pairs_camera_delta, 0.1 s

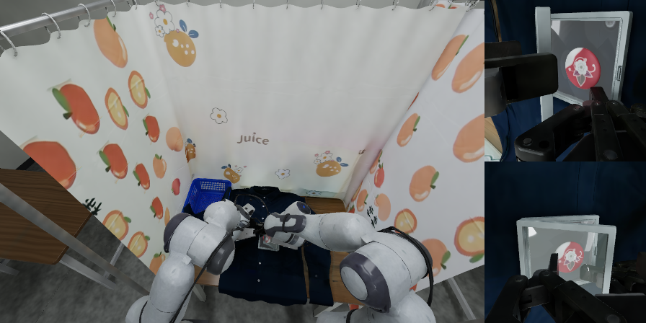R 137 411 1095, -36 64 68, -93 -33 -18, 81. L 117 415 1175, 66 58 47, -74 40 54, 0. Camera 1152, -1 -70 -71

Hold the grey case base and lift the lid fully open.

R: position x=+2 y=+12 z=+3 rotation rx=-0.7 ry=+7.3 rz=-5.8 grip=-1 | L: position x=-2 y=+2 z=+1 rotation rx=+0.0 ry=-0.2 rz=+0.1 grip=-1
